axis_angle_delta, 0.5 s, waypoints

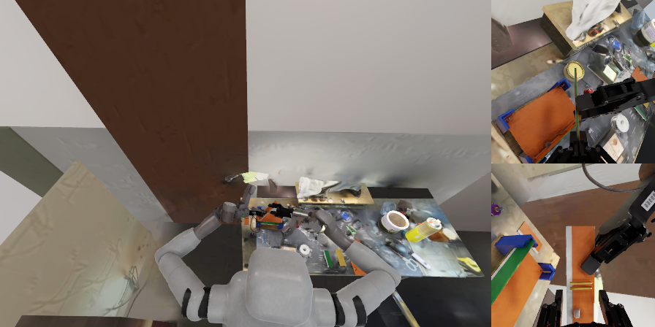R 467 -49 188, 42 81 -42, 34 29 90, 46. L 447 -10 193, 32 -74 -59, -59 -64 49, 3. Camera -63 66 1197, 65 3 -76, 4 -100 -1

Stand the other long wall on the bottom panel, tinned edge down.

right position: -0.6 -1.2 0.6; rotation: 0.44 0.89 0.10 0.1; gripper: 5.0
left position: 1.3 0.6 -0.9; rotation: 0.31 -0.60 -0.74 4.3; gripper: 0.0
